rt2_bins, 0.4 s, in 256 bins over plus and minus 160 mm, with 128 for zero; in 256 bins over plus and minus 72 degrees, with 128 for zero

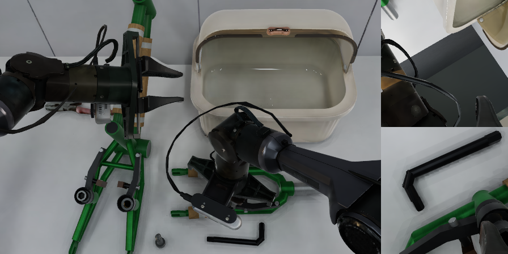R 313 -32 83, -2 1 -100, 45 89 0, 20. L 410 61 310, 26 -86 -44, 87 2 50, 33. Camera -13 -8 852, 54 6 -84, 3 -100 -5

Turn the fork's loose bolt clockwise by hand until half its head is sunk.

0 127 128 129 128 128 128 168 128 128 128 128 128 128 168
